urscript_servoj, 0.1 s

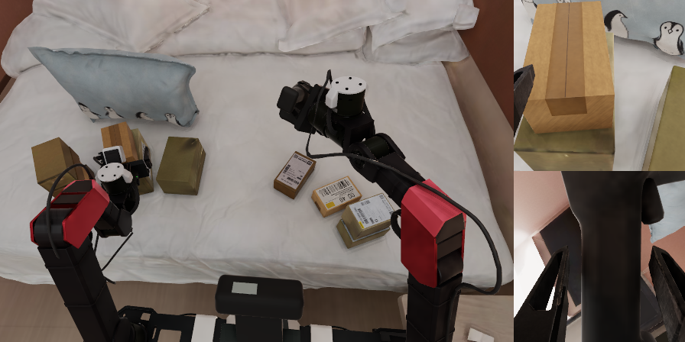R joints 29 119 -113 7 3 123, 507 -48 430, 81 51 -27, -50 37 -79, 44. L joints 6 117 -29 -79 14 -2, 452 415 232, 92 33 -20, 34 -94 -2, 99. Camera 3 -6 919, 52 6 -85, 8 -100 -2
servoj([0.5132, 2.0785, -1.9734, 0.1238, 0.0438, 2.1384]) # right
rq_move(144) # right
servoj([0.0985, 2.0377, -0.5011, -1.3864, 0.2446, -0.0413]) # left
rq_move(4) # left

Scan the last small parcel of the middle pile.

rq_move(255) # right
servoj([0.1412, 2.0272, -0.5175, -1.3664, 0.2340, -0.0457]) # left
rq_move(1) # left
